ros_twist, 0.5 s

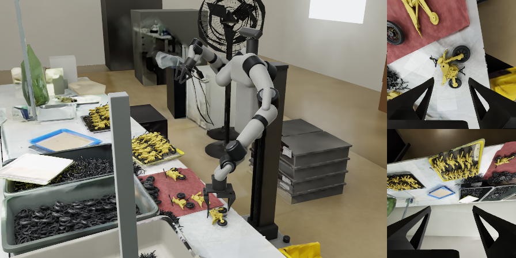R 283 -263 384, 59 -2 -81, 5 100 1, 89. L 386 517 50, 1 1 -100, -95 32 0, 74. Camera 932 1692 849, -33 -88 -34, -94 35 0

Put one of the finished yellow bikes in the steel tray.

right_twist: {linear: {x: 0.000, y: 0.000, z: 0.000}, angular: {x: 0.00, y: 0.00, z: 0.00}}
right_gripper: {position: 0.089}
left_twist: {linear: {x: 0.001, y: 0.000, z: -0.049}, angular: {x: 0.00, y: 0.00, z: -0.02}}
left_gripper: {position: 0.034}
